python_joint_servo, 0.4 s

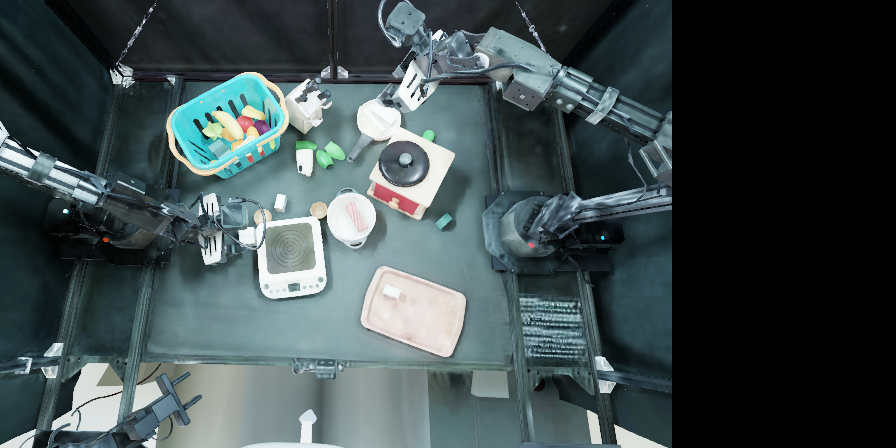R joints -34 -15 16 3 48 -3, 218 -112 267, 33 54 -78, -85 52 0, 62. L joints -15 -17 66 40 19 -62, -28 209 34, 9 -48 -87, 98 18 0, 58. Camera -234 -28 876, 27 2 -96, 2 -100 -1
right.servo_j([-0.594, -0.256, 0.284, 0.045, 0.844, -0.047])
right.gripper.move(0.062)
left.servo_j([-0.266, -0.304, 1.143, 0.695, 0.331, -1.074])
left.gripper.move(0.058)

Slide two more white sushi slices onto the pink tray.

left.servo_j([-0.249, -0.230, 1.143, 0.847, 0.270, -1.219])
left.gripper.move(0.059)
